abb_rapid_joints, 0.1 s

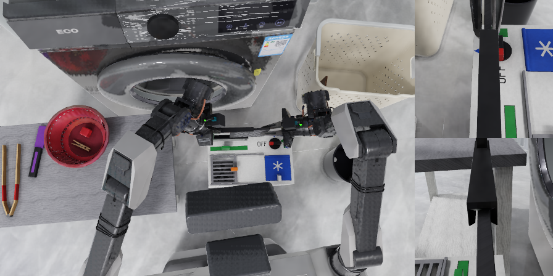R joints 1 123 -57 -12 60 -73, 365 -182 407, 10 86 -50, 99 -13 -2, 6. L joints -40 134 -125 46 -12 60, 380 -28 470, -5 -50 -87, -99 11 -1, 9. Camera 196 25 1400, 17 -2 -99, -14 -99 0
T_ROB_R: MoveAbsJ [1.5,122.5,-57.5,-11.9,59.5,-73.4], vmax, fine, tool0;
T_ROB_R: g_MoveTo 6.0;
T_ROB_L: MoveAbsJ [-39.8,134.3,-124.6,46.1,-12.2,60.3], vmax, fine, tool0;
T_ROB_L: g_MoveTo 9.2;

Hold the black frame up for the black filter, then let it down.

T_ROB_R: MoveAbsJ [6.7,122.9,-56.8,-18.5,56.8,-67.9], vmax, fine, tool0;
T_ROB_R: g_MoveTo 0.0;
T_ROB_L: g_MoveTo 0.0;
